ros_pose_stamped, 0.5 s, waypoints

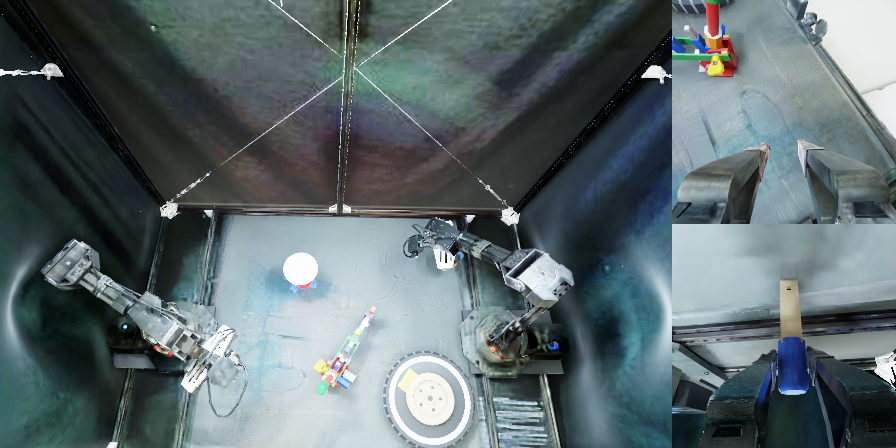R 244 -370 79, -5 -50 -86, 99 -11 0, 22. L -120 252 223, -27 -47 -84, -86 51 -1, 22. Camera -213 27 1238, 44 -1 -90, 1 -100 2
right_pose: {position: {x: 0.2445, y: -0.3696, z: 0.0791}, orientation: {x: 0.720, y: 0.643, z: -0.195, w: 0.176}}
right_gripper: {position: 0.0216}
left_pose: {position: {x: -0.1200, y: 0.2519, z: 0.2225}, orientation: {x: 0.471, y: -0.836, z: 0.144, w: 0.241}}
left_gripper: {position: 0.0220}

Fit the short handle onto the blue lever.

right_pose: {position: {x: 0.2196, y: -0.3410, z: 0.1267}, orientation: {x: 0.767, y: 0.587, z: -0.206, w: 0.161}}
right_gripper: {position: 0.0000}
left_pose: {position: {x: -0.1199, y: 0.2518, z: 0.2222}, orientation: {x: 0.472, y: -0.835, z: 0.146, w: 0.243}}
left_gripper: {position: 0.0227}
